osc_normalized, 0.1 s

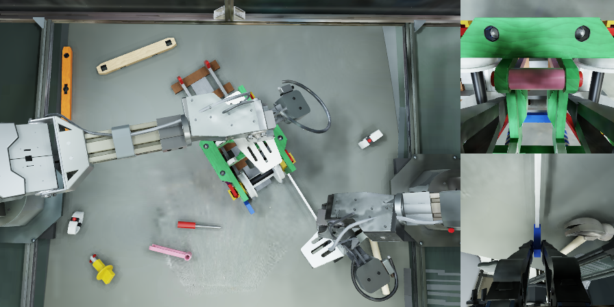R -109 -235 54, -42 -26 -87, 53 -85 0, 9. L 112 -32 102, 0 0 -100, -85 -53 0, 53. Camera -4 0 845, 13 -1 -99, 1 -100 1

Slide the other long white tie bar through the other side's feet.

[0.011, 0.007, 0.000, 0.000, 0.000, 0.000, 0.81, 0.000, 0.000, 0.000, 0.000, 0.000, 0.000, -0.37]
